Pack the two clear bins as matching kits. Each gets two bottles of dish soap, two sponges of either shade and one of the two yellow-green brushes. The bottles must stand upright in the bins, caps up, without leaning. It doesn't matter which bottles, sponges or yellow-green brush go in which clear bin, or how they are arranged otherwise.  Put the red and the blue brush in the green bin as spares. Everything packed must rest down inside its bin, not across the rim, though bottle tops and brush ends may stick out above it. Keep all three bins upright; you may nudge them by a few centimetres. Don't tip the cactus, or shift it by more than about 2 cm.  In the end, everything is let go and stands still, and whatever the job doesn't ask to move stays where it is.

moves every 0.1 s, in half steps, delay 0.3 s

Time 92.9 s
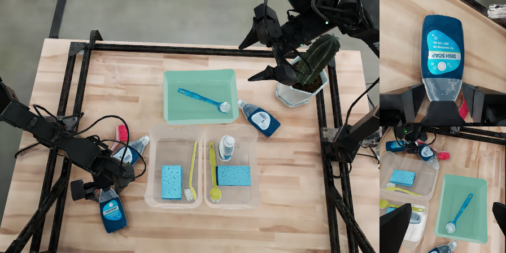C573 R534644335434574488481499598079 L434731266495586450410474465055

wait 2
L507474505503502495490
L515448509505504491490
L532420515514508476490
L543406522521514463490
L551404536531524455490
L553412547536530456490
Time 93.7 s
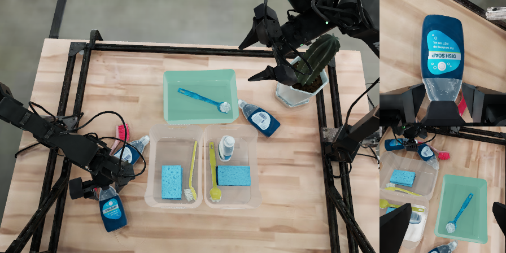C573 R534644335434574488481499598079 L437722268500589454408482466055

L555418553540536458490
L555422553543538458490
L558426556549538461490
L560430557551536465490
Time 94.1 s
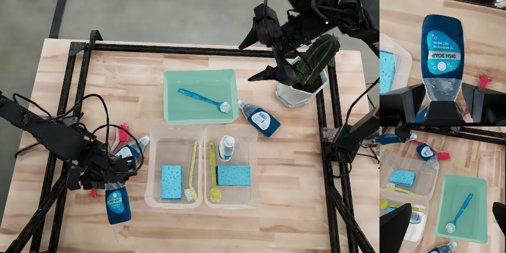C573 R534644335434574488481499598079 L448705276521594474403517486055

L569438558554532465490
L575444556555530466490
L578458550561530467490
L580468543565530469490
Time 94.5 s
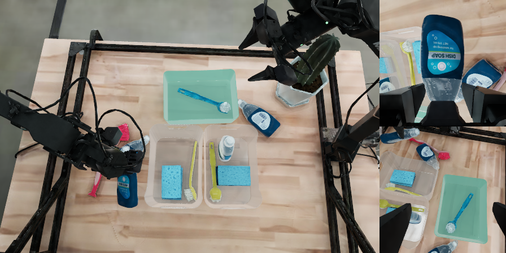C573 R534644335434574488481499598079 L460691288540592498411540521055

L577478533572532471490
L572484530574532474490
L572488530579528478490
L573490531579524481490
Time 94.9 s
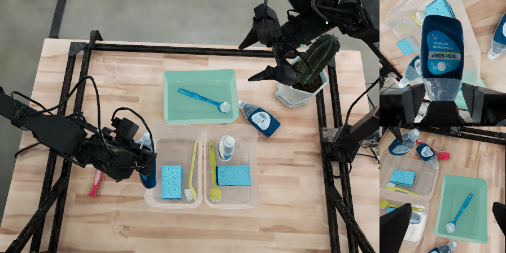C573 R534644335434574488481499598079 L477684297561576524429539558055

L561496528566516486490
L548500528550508489490
L525502516523502494490
L509500505509500498490
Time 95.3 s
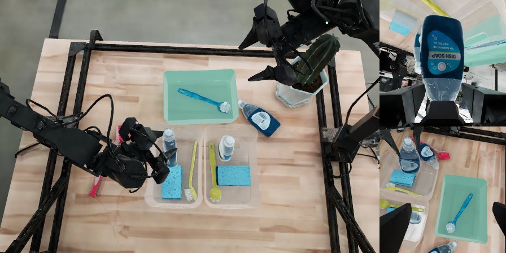C573 R534644335434574488481499598079 L491683302576549543447509584055

hold
hold
hold
hold
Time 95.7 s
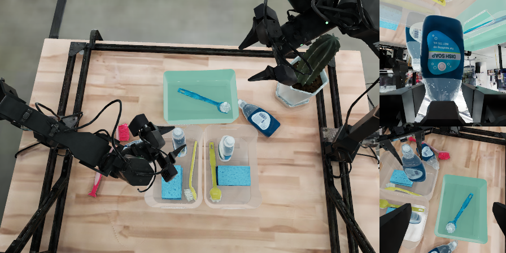C573 R534644335434574488481499598079 L494683304578542547448501585055

L500522500499504498490
L500548500500508500490
L500568500500508500490
L500574500
L500574500
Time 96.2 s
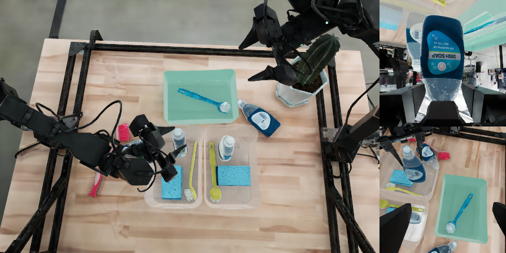C573 R534644335434574488481499598079 L494687304579542545450502586054

L500568500
L500552500
L499534498
L499516498500500500525
